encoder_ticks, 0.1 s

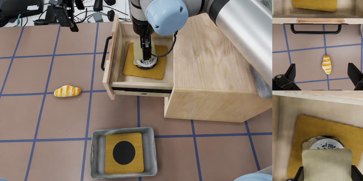R joints 109 -66 70 -94 -91 106, 586 -40 276, 0 0 -100, -100 -7 0, 79. L joints -97 -110 -55 -106 90 89, 598 161 424, 0 0 -100, -100 10 0, 88. Camera 175 -26 807, 42 4 -91, -2 -100 -5
3285,1292,2847,980,1013,3252,79,944,802,1425,838,3066,3057,88

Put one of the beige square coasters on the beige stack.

3269,1276,2744,1098,1013,3236,73,944,802,1425,838,3066,3057,89
